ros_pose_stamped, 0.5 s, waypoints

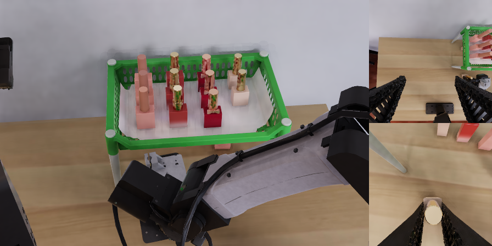R 227 55 35, 60 9 -80, 15 -99 0, 29. L 283 311 300, 47 -2 -88, 1 -100 2, 94. Camera -250 64 742, 70 -6 -71, -8 -100 0
right_pose: {position: {x: 0.2270, y: 0.0553, z: 0.0350}, orientation: {x: -0.945, y: -0.071, z: -0.318, w: 0.025}}
right_gripper: {position: 0.0288}
left_pose: {position: {x: 0.2829, y: 0.3107, z: 0.2998}, orientation: {x: 0.970, y: 0.006, z: 0.244, w: 0.010}}
left_gripper: {position: 0.0938}

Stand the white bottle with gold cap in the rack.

right_pose: {position: {x: 0.2441, y: -0.0450, z: 0.1915}, orientation: {x: -0.950, y: -0.049, z: -0.308, w: 0.000}}
right_gripper: {position: 0.0226}
left_pose: {position: {x: 0.2829, y: 0.3106, z: 0.2996}, orientation: {x: 0.970, y: 0.006, z: 0.244, w: 0.010}}
left_gripper: {position: 0.0940}
